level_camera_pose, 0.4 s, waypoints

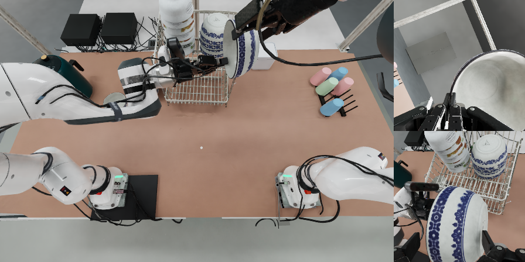R 123 277 358, -41 84 37, 90 30 32, 89. L 87 403 405, 98 -19 9, -13 -90 -41, 5. Camera 936, -1 93 36, 100 2 0
R531569339459584537590530532089 L522601351598481509487410459005

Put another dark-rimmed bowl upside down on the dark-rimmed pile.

R532570339459583537590530531090 L522601351598481509486410459000
